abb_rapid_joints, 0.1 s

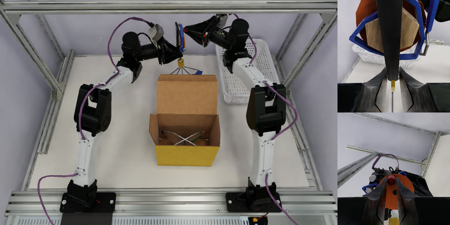R joints 9 128 109 30 -48 87, 563 -66 347, 53 84 13, 22 1 -98, 14. L joints -20 133 108 37 59 -13, 526 -36 266, 19 -98 9, -98 -19 5, 18. Camera -167 1 954, 51 1 -86, 0 -100 -1
T_ROB_R: MoveAbsJ [8.9,128.1,108.6,30.1,-47.9,87.1], vmax, fine, tool0;
T_ROB_R: g_MoveTo 14.2;
T_ROB_L: MoveAbsJ [-19.7,133.2,108.2,36.7,59.2,-12.6], vmax, fine, tool0;
T_ROB_L: g_MoveTo 18.0;

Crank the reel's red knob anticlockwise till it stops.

T_ROB_R: MoveAbsJ [8.1,120.4,102.7,33.6,-43.2,89.1], vmax, fine, tool0;
T_ROB_R: g_MoveTo 0.0;
T_ROB_L: MoveAbsJ [-19.9,138.8,113.1,35.3,60.2,-12.1], vmax, fine, tool0;
T_ROB_L: g_MoveTo 0.0;
